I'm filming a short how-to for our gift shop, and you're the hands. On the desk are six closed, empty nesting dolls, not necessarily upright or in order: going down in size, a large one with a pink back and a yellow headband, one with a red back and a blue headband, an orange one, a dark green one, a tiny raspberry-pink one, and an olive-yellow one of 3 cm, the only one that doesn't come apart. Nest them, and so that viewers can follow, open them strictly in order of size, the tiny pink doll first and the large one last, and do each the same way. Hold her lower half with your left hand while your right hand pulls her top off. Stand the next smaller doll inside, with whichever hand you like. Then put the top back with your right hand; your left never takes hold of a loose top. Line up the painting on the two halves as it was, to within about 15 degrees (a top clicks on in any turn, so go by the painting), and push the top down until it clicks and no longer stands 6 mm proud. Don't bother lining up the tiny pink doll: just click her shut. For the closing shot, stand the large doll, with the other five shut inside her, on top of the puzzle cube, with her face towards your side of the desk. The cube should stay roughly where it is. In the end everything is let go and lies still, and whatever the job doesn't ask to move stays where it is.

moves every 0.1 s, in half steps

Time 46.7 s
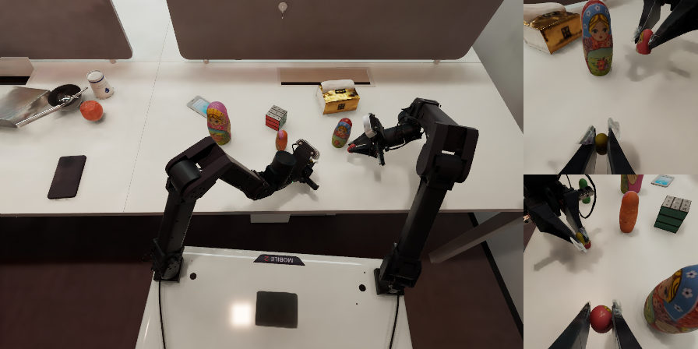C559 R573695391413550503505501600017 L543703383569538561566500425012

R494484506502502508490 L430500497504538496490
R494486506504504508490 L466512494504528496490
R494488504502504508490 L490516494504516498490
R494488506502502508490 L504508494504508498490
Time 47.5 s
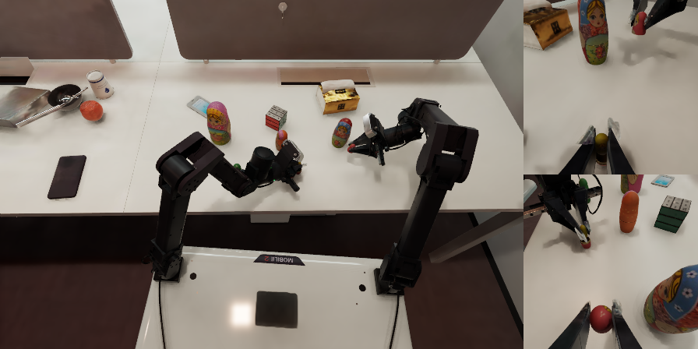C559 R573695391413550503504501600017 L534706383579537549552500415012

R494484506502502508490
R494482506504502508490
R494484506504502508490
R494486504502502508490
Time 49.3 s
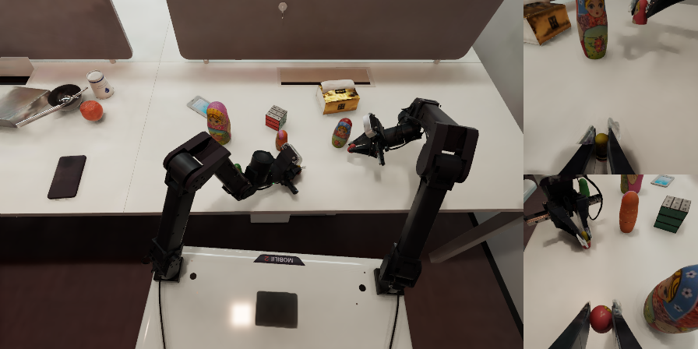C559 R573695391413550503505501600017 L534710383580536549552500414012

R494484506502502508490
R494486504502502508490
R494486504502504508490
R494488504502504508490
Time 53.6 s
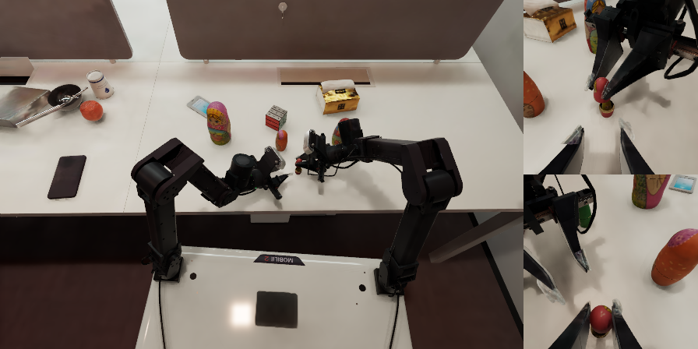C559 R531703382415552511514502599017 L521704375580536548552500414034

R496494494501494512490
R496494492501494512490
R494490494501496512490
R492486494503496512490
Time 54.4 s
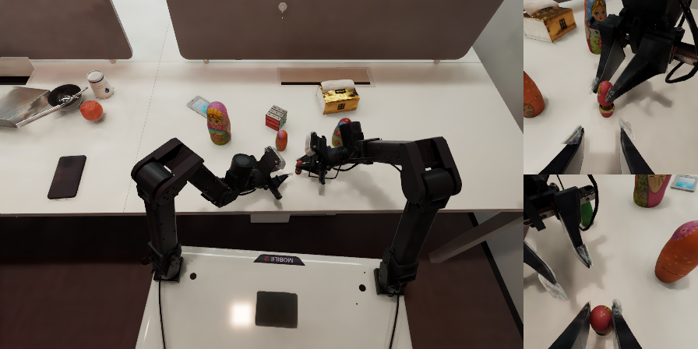C559 R531705381414550510514503599017 L521704375580536548552500414034

R492484498502496508490
R492484496502496508490
R492484496502496508490
R492486498502496508490
R492484498502496508490
R492484498502496508490
R492484498502494508490
R492484498502494508490
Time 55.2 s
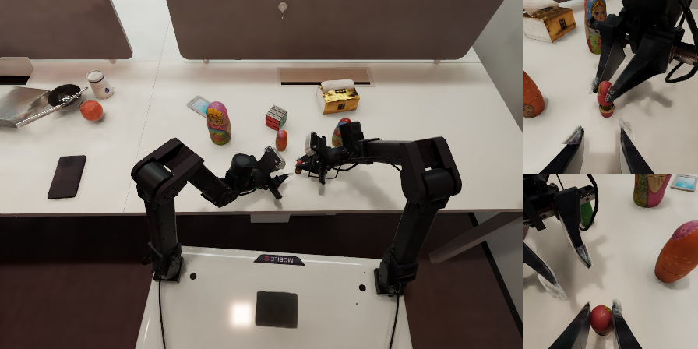C559 R531704381414550510514503599017 L521704375580536548552500414034

R492484498502496508490
R492486496502496510490
R492486496502496510490
R492484496502496508490
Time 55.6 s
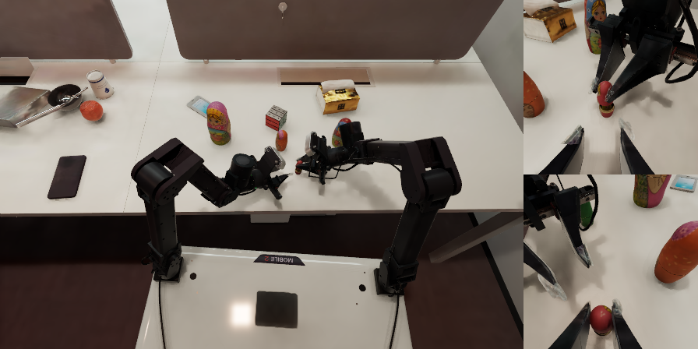C559 R531705381414550510514503599017 L521704375580536548552500414034

R492484498502494508490
R492484496502494508490
R492484498502496508490
R492486498502496508490
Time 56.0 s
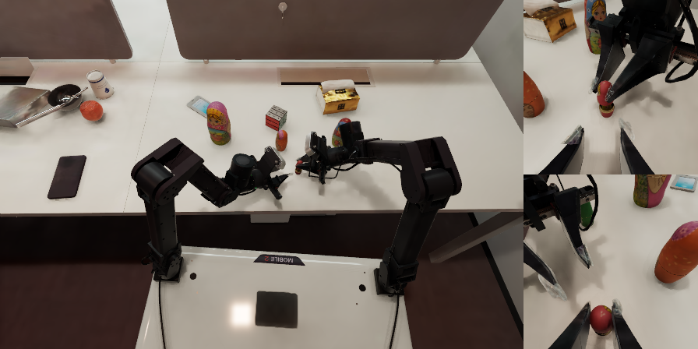C559 R531705381414550510514503599017 L521704375580536548552500414034

R492486498502496508490
R492488496502494508490
R492492496502494508490
R494498494502492510490
R494502494502490510490
R492502496502492510490
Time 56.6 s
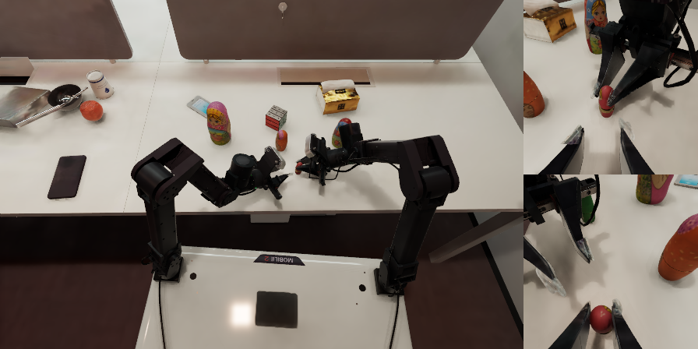C559 R531707381414550509512504599017 L521704375580536548552500414034

R492498496502492508490
R490494498502494510490
R492494498502494508490
R492494498502494508490
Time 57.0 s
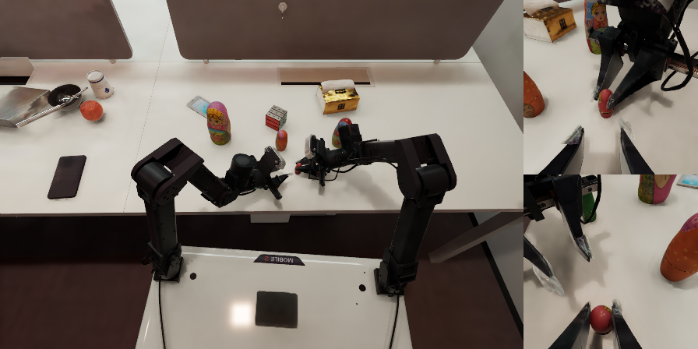C559 R531708381413549507511503599017 L521704375580536548552500414034

R494496496500496506490
R496496496500496506490
R496496496500496506490
R496496496500496506490
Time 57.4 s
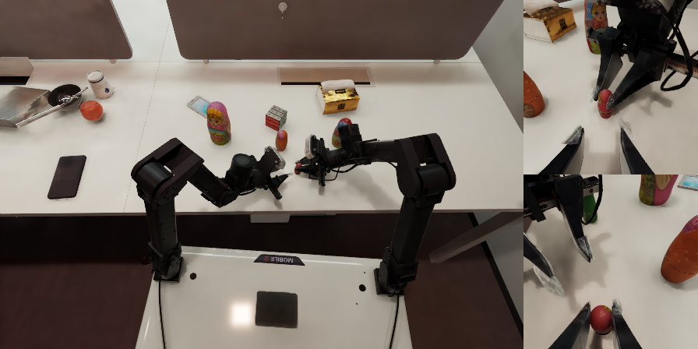C559 R531708381413548507510503599017 L521704375580536548552500414034

R496496498
R496496498
R496496496
R496496496
R496496496
R496496496
R496496496
R496496496
R496496498
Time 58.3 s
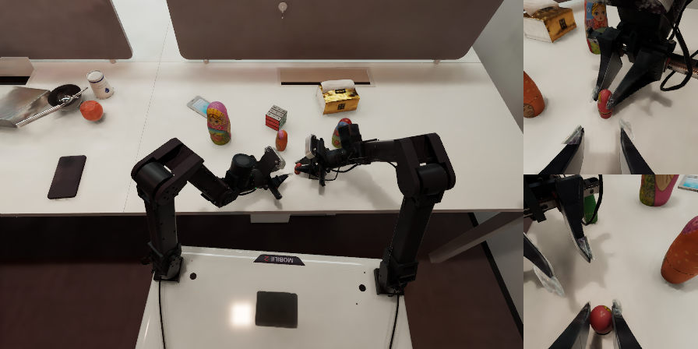C559 R531708381412548506509504600017 L521704375580536548552500414034

R496496498
R498496498
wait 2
R498496498
R498494498502500500490
R498490498
R498488500504500496490
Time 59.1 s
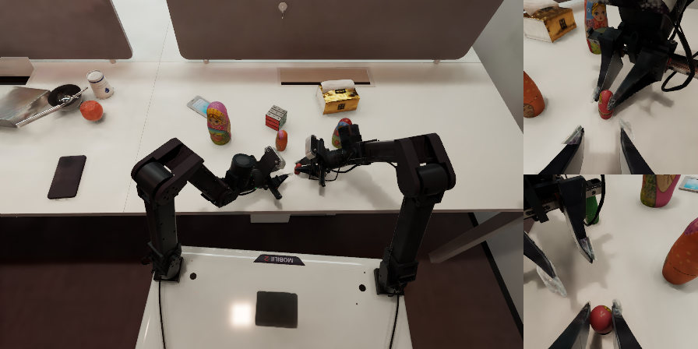C559 R531708381412547506509503600017 L521704375580536548552500414034

R496486502504500494490
R494486502506500494490
R496488504506500498490
R496488504
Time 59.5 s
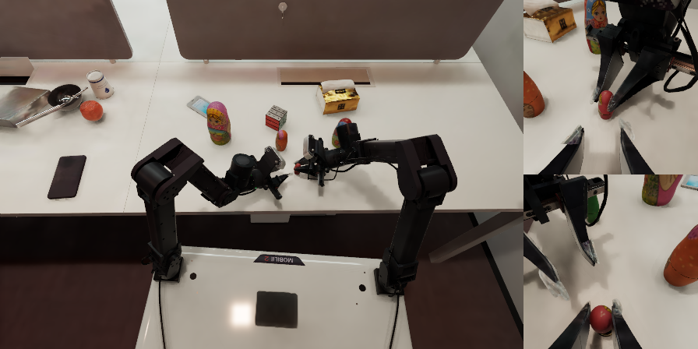C559 R530707380414550506509502600017 L521704375580536548552500414034

R498490504
R498490504
R498490504
R498490504
R498490504
R498490506
R500492504
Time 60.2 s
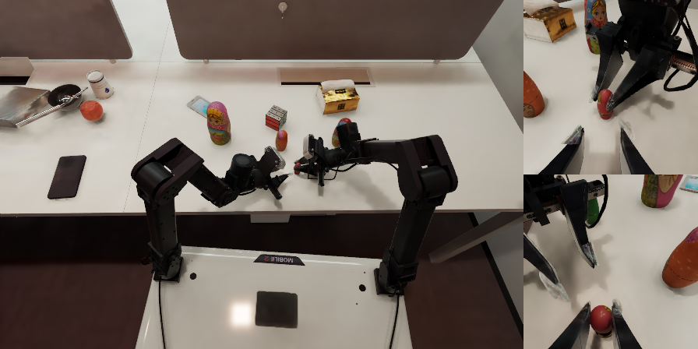C559 R530706380414550507509501600017 L521704375580536548552500414034

R500496502
R498496502
R498496502
R500496502
R500496502
R498496502
R498496502
R500496502
R500496502
R498496502
R500498502500500498490
R502498504500502496490
R502500504500502494490
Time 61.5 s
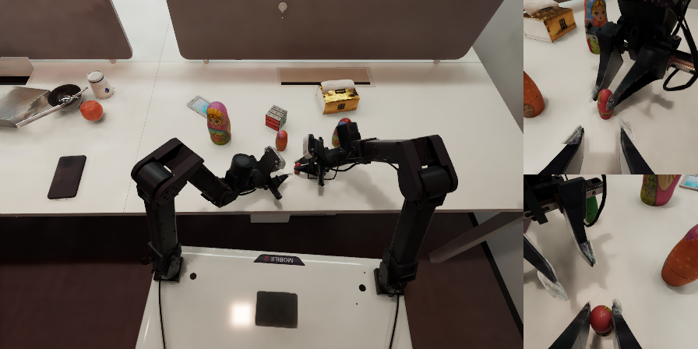C559 R530707381415551508510501600017 L521704375580536548552500414034

R502500504500502492490
R502500504500500494490
hold
hold
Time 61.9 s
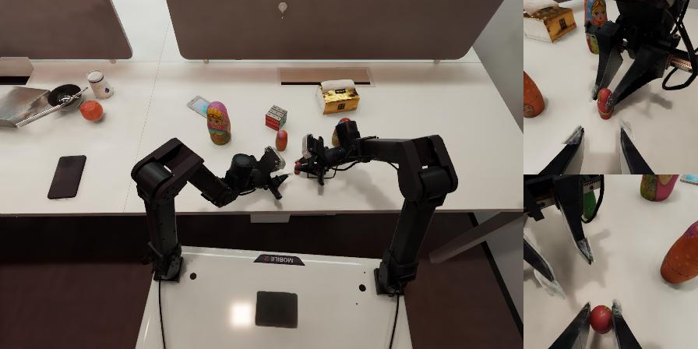C559 R530707381416554508510501600017 L521704375580536548552500414034

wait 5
R500502500
R500504500
R500508500
R502510500
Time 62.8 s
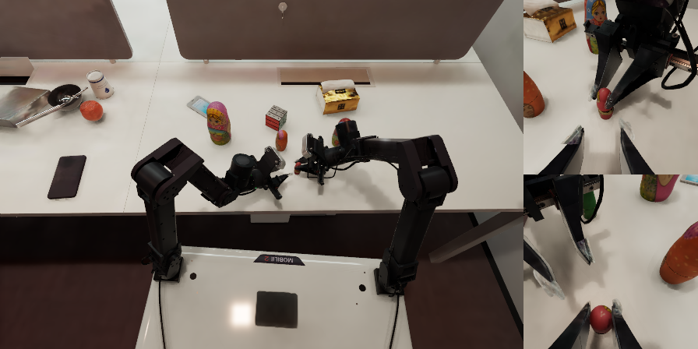C559 R530707381416554508510501600017 L521704375580536548552500414034

R502514500
R500514498
R500514498
R500512496
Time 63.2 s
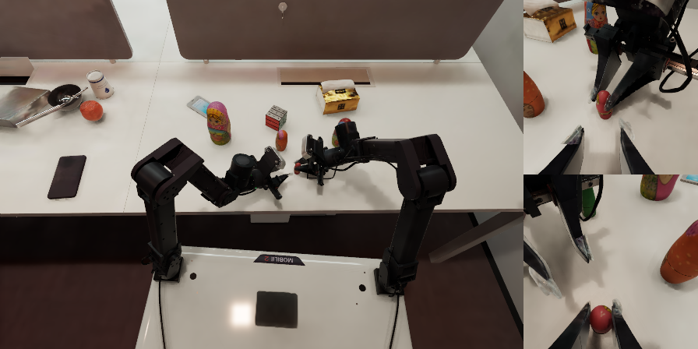C559 R530708381416554508509500600017 L521704375580536548552500414035

R500512496
R502512496
R502512498
R502512498
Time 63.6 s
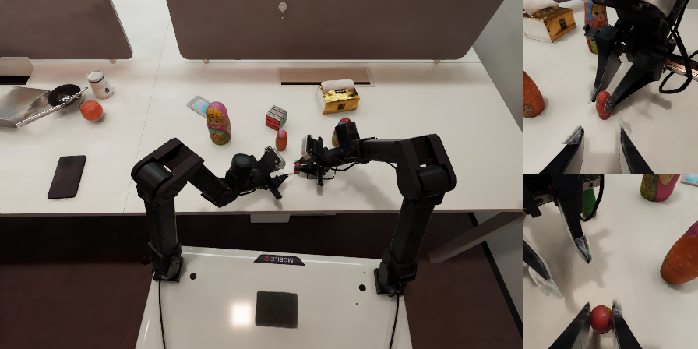C559 R530708381416553508509500600017 L521704375580536548552500414035

R502512496
R504512498
R502506498
R500506498
R500506496
R500506498
R500506498
R502506498
R502506498
R500506498
R500506496
R500506496
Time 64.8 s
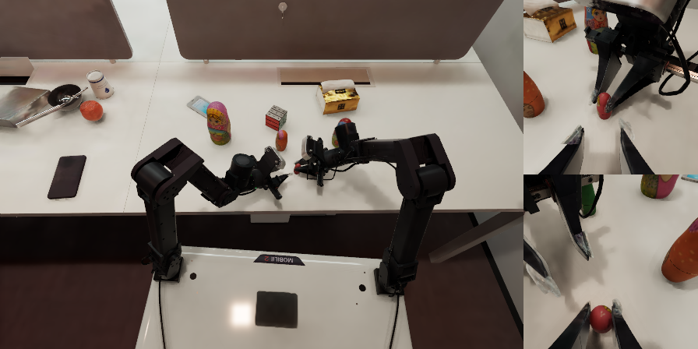C559 R530709381416554508509500600017 L521704375580536548552500414035

R500506498498502498534 L487490485502500500520
R502506498498502498534 L473478469502500498520
R522488495500500498525 L440474455502500498512
R538468492500500500506 L411478446
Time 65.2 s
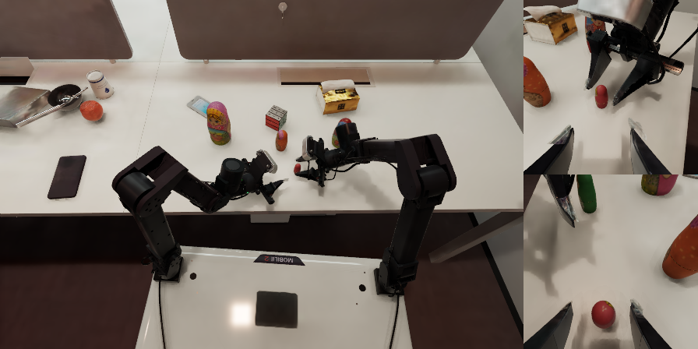C559 R532708381417555508510501599049 L513700369580534549552500415054

R505444486500500510500 L392488453
R457432480501498520500 L386496461500502500500
R399446473501496526500 L383508478
R371466476499498526500 L381516488500504500500
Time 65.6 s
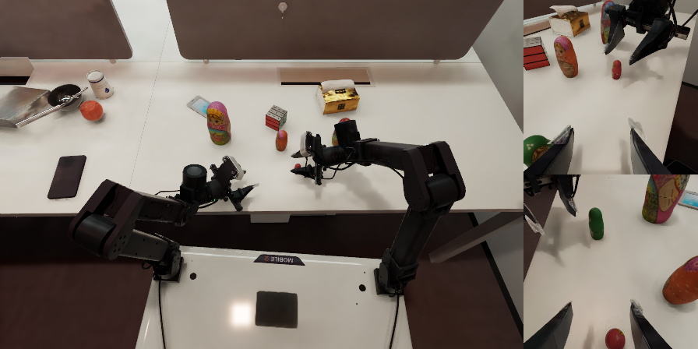C559 R523699377412547508508499600049 L489698364579533551554500416054

R361478483499500526500 L388530507
R365484492501504526500 L399538519502508498500
R386496497501504524500 L437548529502508498500
R404502503501504522500 L472550535506508498500
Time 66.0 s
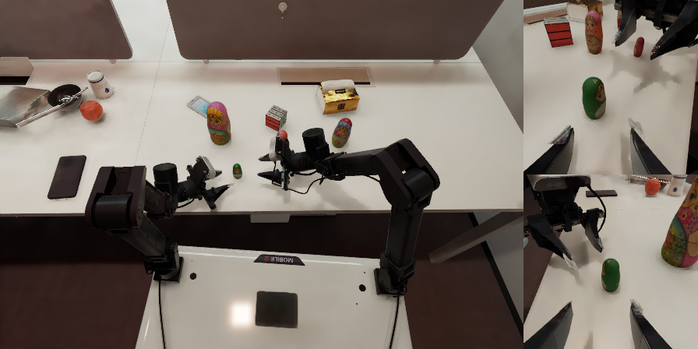C559 R500698374407535506507500600049 L473706368580533550554497416054

R436506509501504516500 L499536528508506498500
R459506512502506510500 L513518521508504500500
R481502511502504504500 L514504509506504500500
R492500508 L504502506
